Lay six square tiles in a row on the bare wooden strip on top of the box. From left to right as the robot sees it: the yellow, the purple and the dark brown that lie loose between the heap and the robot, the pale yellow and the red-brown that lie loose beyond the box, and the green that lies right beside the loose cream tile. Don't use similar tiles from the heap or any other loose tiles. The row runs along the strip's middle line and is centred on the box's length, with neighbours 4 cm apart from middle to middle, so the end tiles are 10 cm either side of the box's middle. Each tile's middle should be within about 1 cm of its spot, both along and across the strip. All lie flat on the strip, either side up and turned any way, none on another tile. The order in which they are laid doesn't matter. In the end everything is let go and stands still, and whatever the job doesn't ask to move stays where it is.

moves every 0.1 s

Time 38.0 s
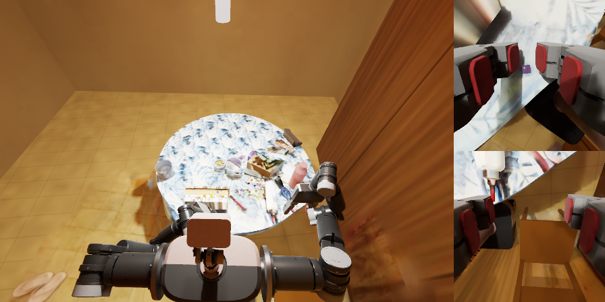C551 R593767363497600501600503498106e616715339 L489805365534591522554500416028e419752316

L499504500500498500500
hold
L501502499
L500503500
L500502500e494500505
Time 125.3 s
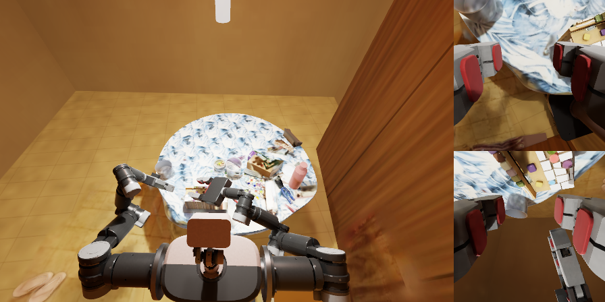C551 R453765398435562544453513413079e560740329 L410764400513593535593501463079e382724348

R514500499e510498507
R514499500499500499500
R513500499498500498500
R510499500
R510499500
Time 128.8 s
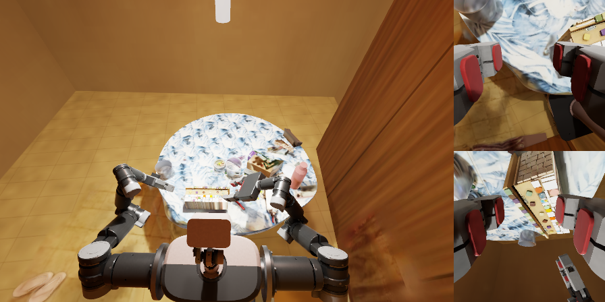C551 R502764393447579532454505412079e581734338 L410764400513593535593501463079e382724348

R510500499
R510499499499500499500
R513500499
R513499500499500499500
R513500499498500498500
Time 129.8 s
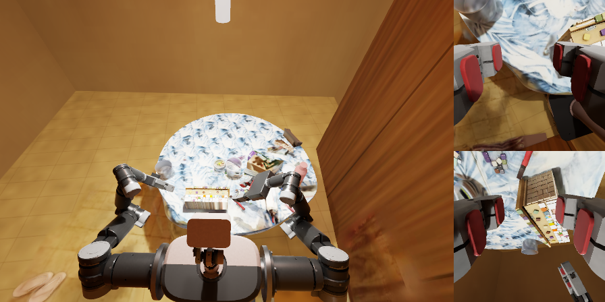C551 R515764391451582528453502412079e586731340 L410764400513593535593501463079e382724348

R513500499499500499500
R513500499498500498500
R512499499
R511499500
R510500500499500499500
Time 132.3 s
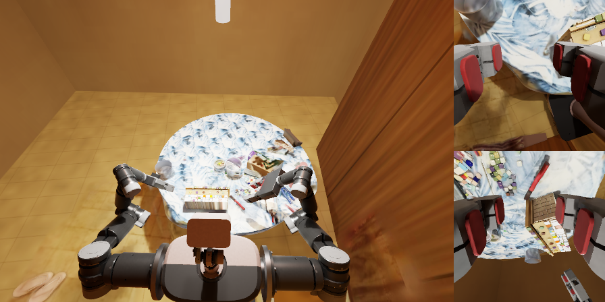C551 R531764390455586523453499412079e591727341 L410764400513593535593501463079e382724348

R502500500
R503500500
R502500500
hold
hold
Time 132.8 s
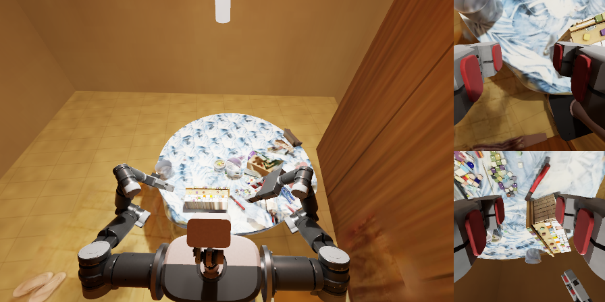C551 R532764390455586523453499412079e592727341 L410764400513593535593501463079e382724348

hold
hold
hold
hold
hold
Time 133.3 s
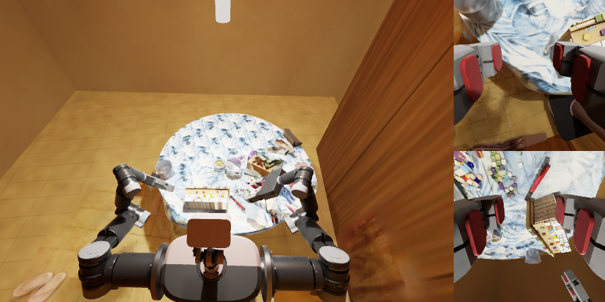C551 R532764390455586523453499412079e592727341 L410764400513593535593501463079e382724348

hold
hold
hold
hold
hold
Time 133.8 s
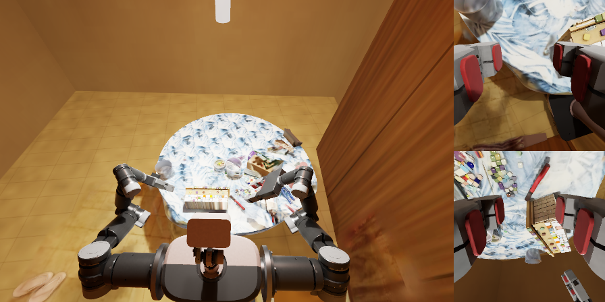C551 R532764390455586523453499412079e592727341 L410764400513593535593501463079e382724348

done
